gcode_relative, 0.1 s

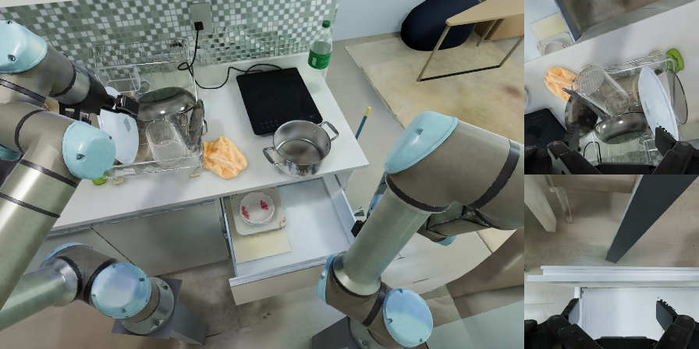R 297 -365 -84, -32 4 -95, -30 95 14, 88. L 368 391 407, 46 -1 -89, 1 100 0, 88. Camera -130 3 949, 55 3 -84, 8 -100 2

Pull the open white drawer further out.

T1 G91 G1 X-6.9 Y-1.9 Z0.4
